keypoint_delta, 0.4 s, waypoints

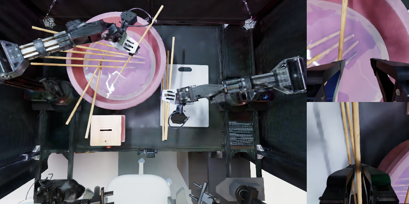R 90 729 87, -27 96 2, -96 -27 12, 8. L -87 678 302, 34 94 10, 82 -24 -52, 38. Camera 862, 2 100 9, 100 -2 0

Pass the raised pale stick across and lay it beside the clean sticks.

R492584484556501496569516491 L516544511470516532465489546
